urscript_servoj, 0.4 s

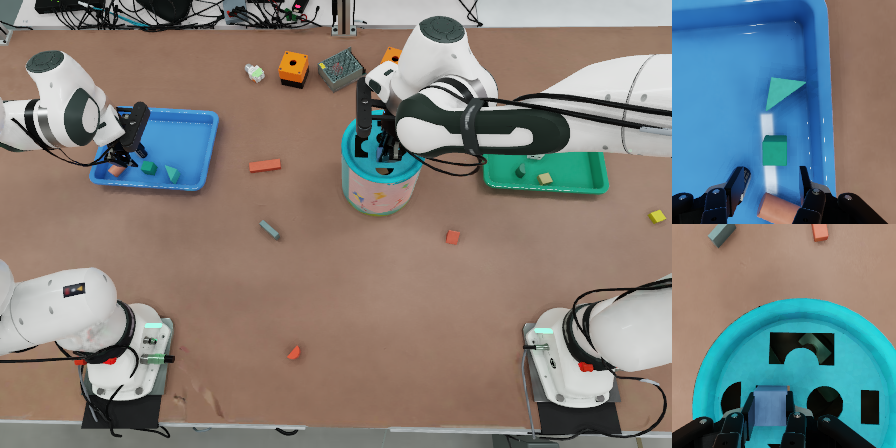R joints 21 8 25 -121 7 134 -49, 393 -85 210, -2 17 -99, 100 1 -1, 29. L joints 16 4 -12 -146 1 150 103, 458 570 87, 0 0 -100, -99 16 0, 52. Camera -98 3 1024, 36 2 -93, 1 -100 -2
servoj([0.3714, 0.1363, 0.4342, -2.1041, 0.1235, 2.3390, -0.8518]) # right
rq_move(172) # right
servoj([0.2878, 0.0739, -0.2080, -2.5433, 0.0206, 2.6239, 1.7954]) # left
rq_move(106) # left

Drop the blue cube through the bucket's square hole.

rq_move(129) # right
servoj([0.2856, 0.1083, -0.2057, -2.5453, 0.0358, 2.6602, 1.7812]) # left
rq_move(107) # left
